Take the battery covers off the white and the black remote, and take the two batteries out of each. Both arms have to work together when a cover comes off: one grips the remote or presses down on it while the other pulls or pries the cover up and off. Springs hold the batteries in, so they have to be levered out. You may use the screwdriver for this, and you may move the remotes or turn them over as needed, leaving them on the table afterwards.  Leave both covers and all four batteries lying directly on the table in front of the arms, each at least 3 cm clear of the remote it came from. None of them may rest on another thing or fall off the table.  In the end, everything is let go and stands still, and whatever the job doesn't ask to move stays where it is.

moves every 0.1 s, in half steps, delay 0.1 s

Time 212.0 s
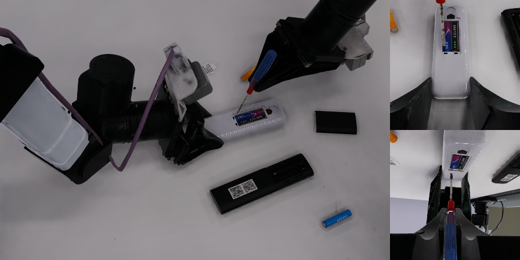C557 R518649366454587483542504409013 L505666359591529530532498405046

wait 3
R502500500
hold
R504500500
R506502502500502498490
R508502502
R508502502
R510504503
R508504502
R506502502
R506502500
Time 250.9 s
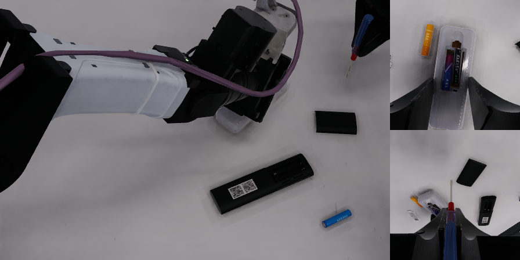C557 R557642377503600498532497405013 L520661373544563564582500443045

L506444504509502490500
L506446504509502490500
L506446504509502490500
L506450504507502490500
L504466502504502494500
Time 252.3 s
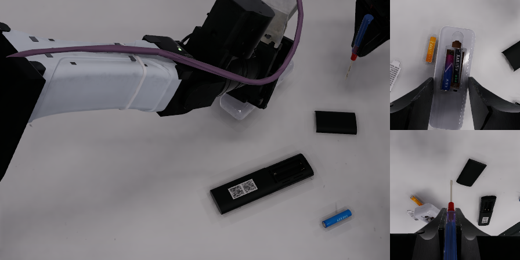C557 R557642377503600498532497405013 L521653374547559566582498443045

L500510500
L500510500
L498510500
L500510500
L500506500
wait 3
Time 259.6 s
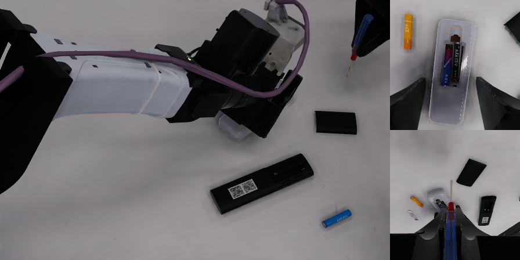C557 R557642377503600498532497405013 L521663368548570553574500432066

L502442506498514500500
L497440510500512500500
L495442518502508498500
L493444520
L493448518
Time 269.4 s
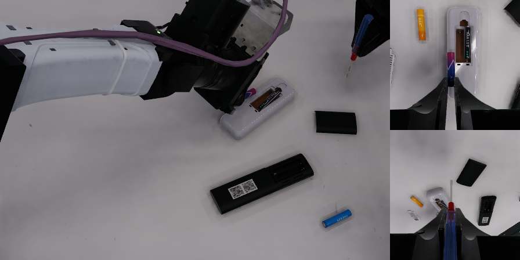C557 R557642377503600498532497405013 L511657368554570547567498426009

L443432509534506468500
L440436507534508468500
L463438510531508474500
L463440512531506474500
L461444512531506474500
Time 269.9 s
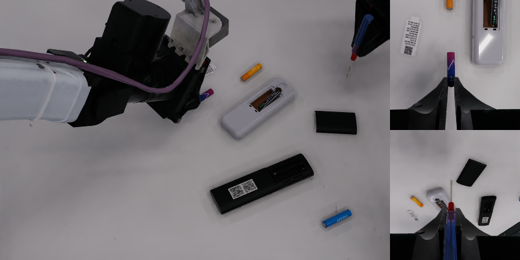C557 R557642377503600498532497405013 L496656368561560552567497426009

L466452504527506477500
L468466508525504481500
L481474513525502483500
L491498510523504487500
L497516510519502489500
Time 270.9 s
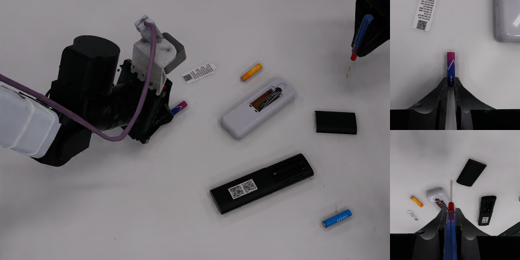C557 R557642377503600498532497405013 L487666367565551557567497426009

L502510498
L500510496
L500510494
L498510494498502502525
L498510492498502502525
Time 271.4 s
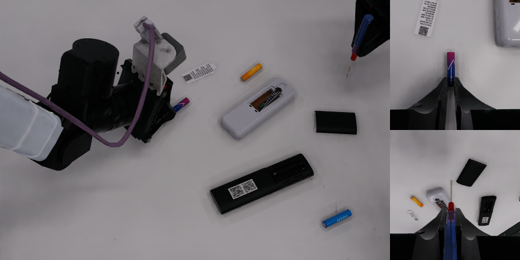C557 R557642377503600498532497405013 L487666368566548558567498426013

L498510492498502502521
L498508494
L498506494
L498506494
L498506494
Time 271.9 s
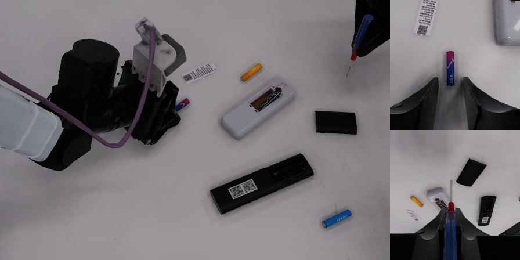C557 R557642377503600498532497405013 L487667368566548558567499425033

L498506492
L496504492494500504500
L498490494496500502500
L500474496
L500460496
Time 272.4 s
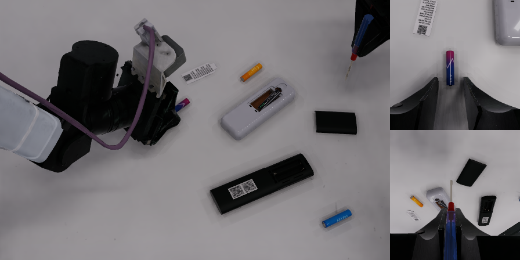C557 R557642377503600498532497405013 L487667367566548558566499425033

L500448498
L504432504
L507414514506498496500
L519400523510498495500
L526390529512498493500
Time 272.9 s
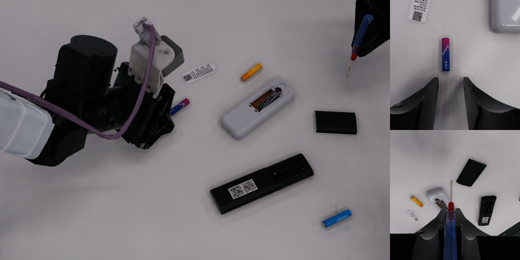C557 R557642377503600498532497405013 L485664364564555554567496425033

L544400534512498493500
L560412533510496495500
L573428530506496498500
L583440526504496500500
L583456528
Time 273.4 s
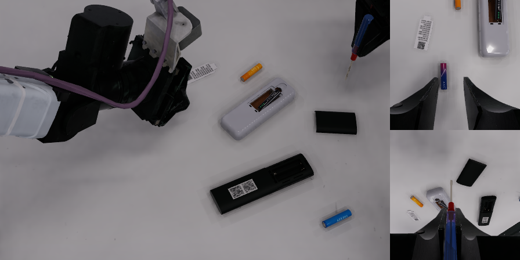C557 R557642377503600498532497405013 L495653367565553555565499424033

L581468528500494500500
L581472528500494500500
L585466531
L590458535504494496500
L594454535506496494500
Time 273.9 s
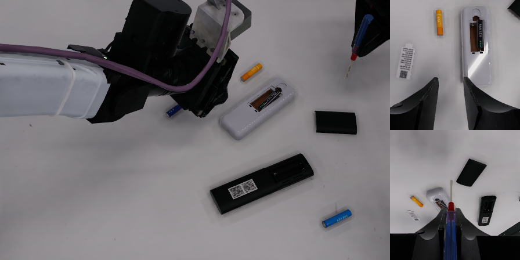C557 R557642377503600498532497405013 L509654370564557552564499423033

L594454535506496494500
L590456531506496494500
L565458523504494496500
L561464519502494498500
L555468517
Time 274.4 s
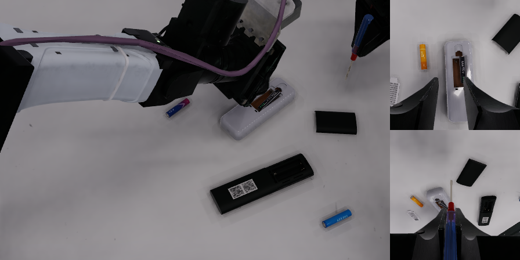C557 R557642377503600498532497405013 L522653373564558550562499422033

L551466519502494498500
L545472514
L541474514502496496500
L533476514504496494500
L529478514504496494500
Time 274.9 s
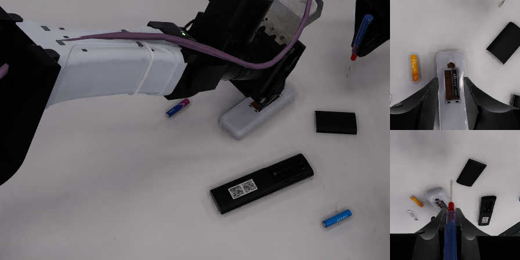C557 R557642377503600498532497405013 L528655374563560549562499422033

L523476511504496494500
L523474511504496494500
L523474513506496494500
L523472513506496492500
L523470513506496492500
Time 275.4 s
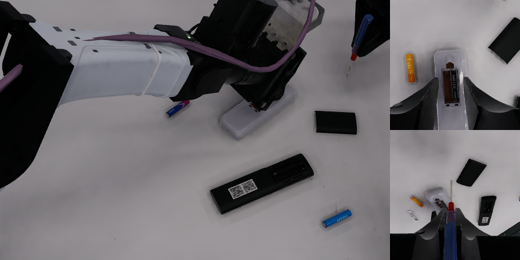C557 R557642377503600498532497405013 L528659374561563548562499422033

L525468513506496492500
L525464513506496492500
L525462513508496492500
L525458515509496490500
L525456515509496490500
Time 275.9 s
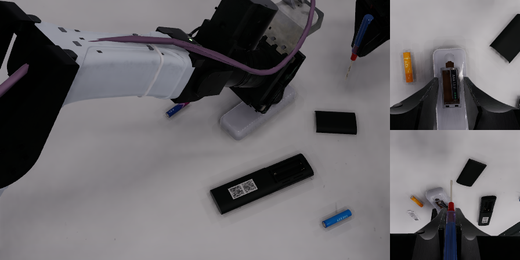C557 R557642377503600498532497405013 L527660374561564547562499422033

L525456515509496490500
L525456515509496490500
L521460513508496492500
L514474509506496494500
L506486504
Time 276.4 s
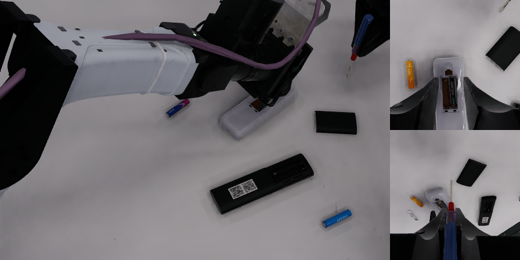C557 R557642377503600498532497405013 L531656375562560550563499422033

L502492504
L500492504
L502492502
L502492502
L502492502
L502494502
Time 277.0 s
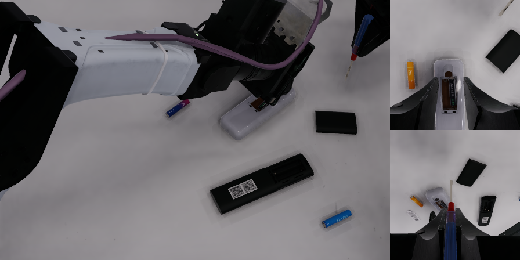C557 R557642377503600498532497405013 L531656375562560551564499423033

L502494502
L500496500
hold
hold
hold
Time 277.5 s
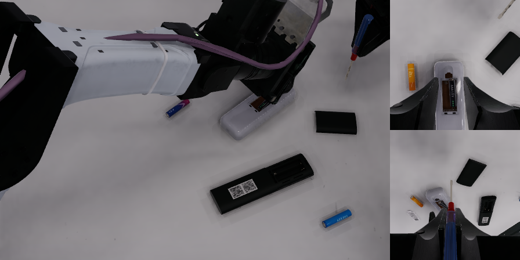C557 R557642377503600498532497405013 L531655376562559551564499423033

hold
L498500500
L498502500498498500500
L496508500498494502494
L496512498498492502494
L496518498496492504491
L498524494496492504495
L498532492494494504500
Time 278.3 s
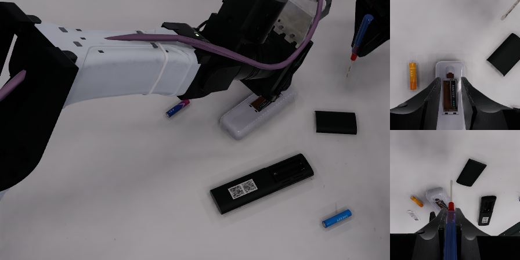C557 R557642377503600498532497405013 L531655376561559553566499425024

L498538492494496506500
L496544492494498508500
L494550494494498508500
L494554492492498508500
L494556492491498510500
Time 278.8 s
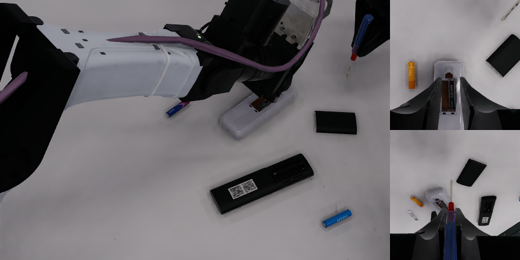C557 R557642377503600498532497405013 L531656376560560553567499426024

L494556492491498510500
L494554492491500510500
L494550492492500508500
L494546492494500508500
L494542492494500508500
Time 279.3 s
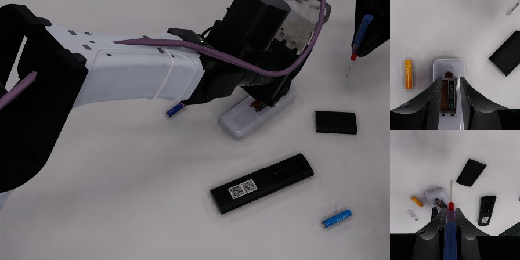C557 R557642377503600498532497405013 L531659375559561553567499426024

L496540492494500506500
L496540492494500506494
L496540492494500506494
L494540492494500506487
L494536492494500506489
L496526494496500506491
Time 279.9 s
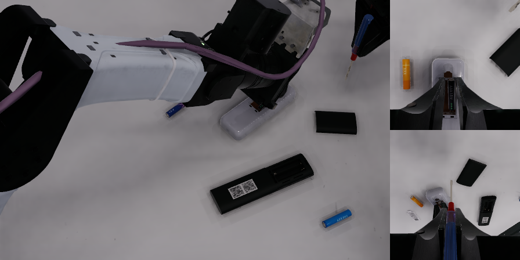C557 R557642377503600498532497405013 L530662375558563552567499426010

L496514494498500504494
L496514494496500504495
L496514494496500504495
L496510496498500502504
L496506496
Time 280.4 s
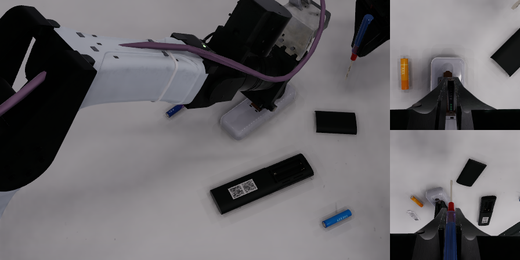C557 R557642377503600498532497405013 L531662375558563552568499426010

L498496496
L498486498500500498500
L498472498502500496500
L500456500504500494500
L500450500506500494500
L500442500506500492500
L500444500506500492500
L502444500506500492500
L500444500506500492500
L500444500506500492500
L502444500506500492500
L502444500506500492500
L502446502506500492500
L502452504506500494500
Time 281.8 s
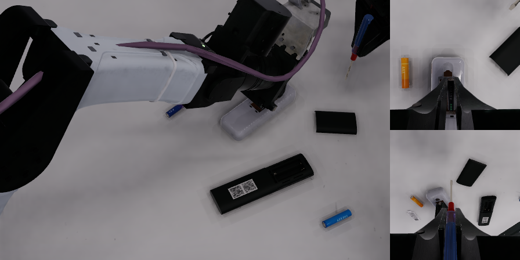C557 R557642377503600498532497405013 L531659375559561553568499426010

L500470504
L498494502
L498510500
L498512500
L498512500
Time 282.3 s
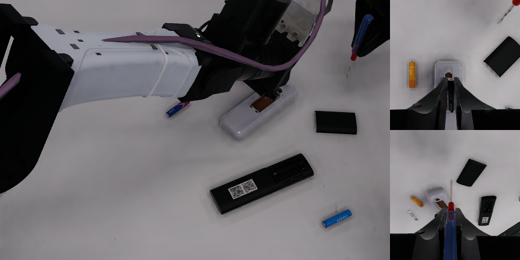C557 R557642377503600498532497405013 L531653375560559554568499426010

L500510502
L500510502
L500508502
L500508502
L500508502
L500508502
L500508502
L502508502
L502508502
L502506500
L502504502
hold
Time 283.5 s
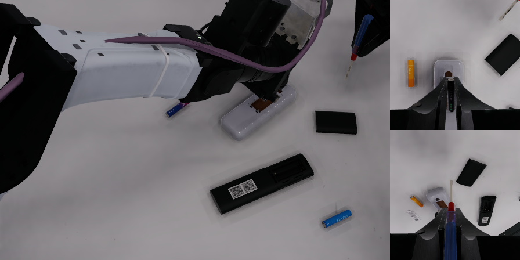C557 R557642377503600498532497405013 L531655375559560554568499426010

L502496502
L502496502
L502496502
L500492500
L500492500498500500500
L500484498
L498474496498502502500
L489470487498506502500
L477468481498510504500
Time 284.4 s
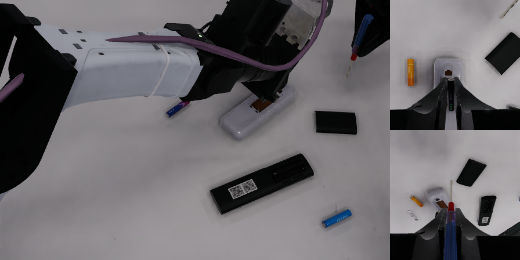C557 R557642377503600498532497405013 L530655375559561553568499426010

L454472464496516508500
L435470450493520510500
L438468457496516506500
L430470460494516506500
L426480456494518508500
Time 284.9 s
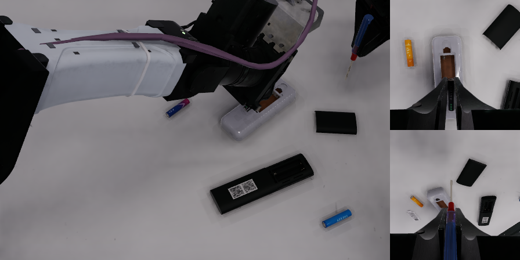C557 R557642377503600498532497405013 L523653369559566546561500421010

L432492454491516510500
L424490452491518510500
L424482452494520508500
L413488443491522510500
L407492437489520513500
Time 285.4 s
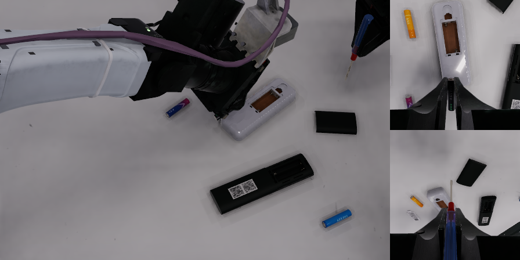C557 R557642377503600498532497405013 L510654362558572538554501416010

L421494444489518511500
L429502446489516509500
L432510452492514508500
L444524463494510504500
L459532474496508500500
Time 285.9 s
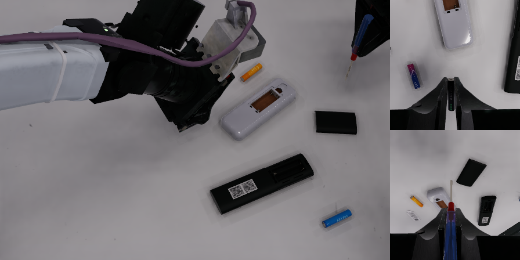C557 R557642377503600498532497405013 L498655356555577531548501412010

L477540483
L491542489500504496500
L496540494500502494500
L496542494
L494542492498502498500
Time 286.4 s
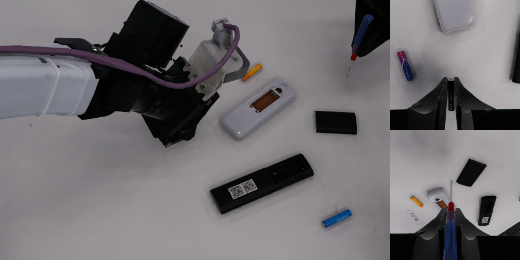C557 R557642377503600498532497405013 L495662354555578530547501412010

L495538490
L494526492496502498500
L495522490
L493518488
L493516488
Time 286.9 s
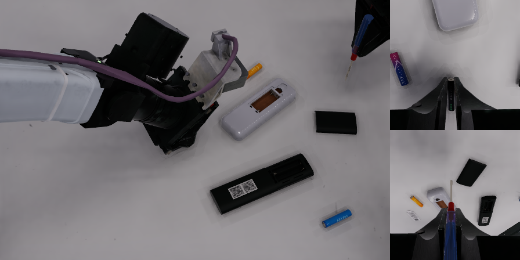C557 R557642377503600498532497405013 L495665354555578530547501412010

L493516488494502500525
L493514490496502500525
L493514488496502500521
L493512490
L495512490
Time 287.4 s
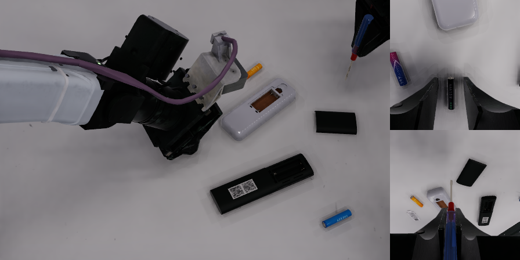C557 R557642377503600498532497405013 L495666353555578529547500412034

L496506494
L498502498
L496498498498500500500
L494494496
L494482494496500502500
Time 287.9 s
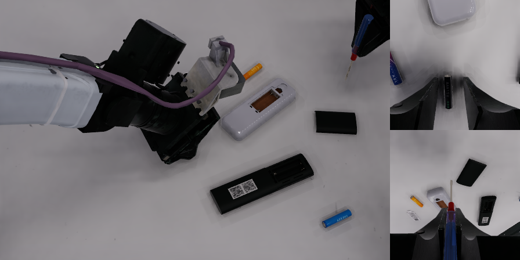C557 R557642377503600498532497405013 L494667353556578528546499411034

L492472492
L492458492496500504500
L492444492
R500494498 L496426496498498502540
R502492498 L502408504502496500540
